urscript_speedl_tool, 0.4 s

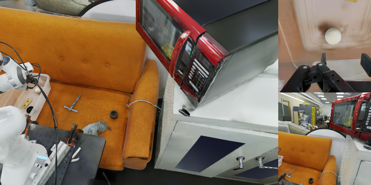R -776 1172 801, -5 97 22, -98 -9 17, 62. Camera 1339, 0 85 52, 100 0 0

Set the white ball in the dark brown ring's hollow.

speedl(in_tool([0.009, -0.006, 0.048, 0.00, 0.00, 0.00]), a=5)
rq_move(75)
